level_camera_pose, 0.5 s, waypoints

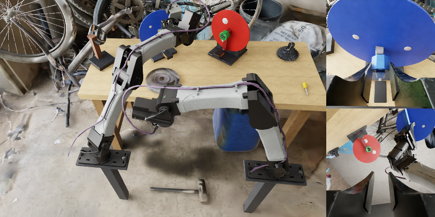R 9 633 605, 10 42 90, -80 -50 32, 28. L -34 649 958, -52 21 83, 86 10 51, 32. Camera 1332, -5 78 62, 100 6 0
R502658401510542590420450532028 L491662490448521583586510551032

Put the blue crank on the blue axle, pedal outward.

L491662489448521583585510551000
